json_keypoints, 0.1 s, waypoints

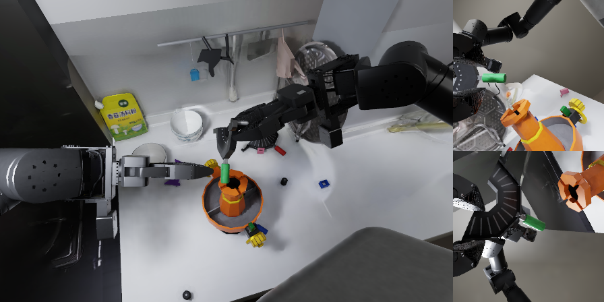R 438 -16 376, -13 97 -20, -86 -1 50, 43. L 407 53 309, -13 -96 -23, 61 10 -78, 31. Camera 143 81 766, 54 -15 -83, -26 -97 0
{"right": {"points": [453.6, -132.0, 400.7, 465.1, -15.2, 360.5, 411.0, -15.8, 392.1]}, "left": {"points": [423.0, 168.8, 336.8, 422.5, 55.6, 289.6, 391.4, 50.6, 329.4]}}

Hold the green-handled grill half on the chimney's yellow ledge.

{"right": {"points": [453.7, -132.0, 401.2, 446.6, -15.4, 371.7, 429.3, -15.7, 381.7]}, "left": {"points": [422.7, 175.2, 340.2, 423.2, 62.6, 291.7, 392.4, 56.8, 331.1]}}
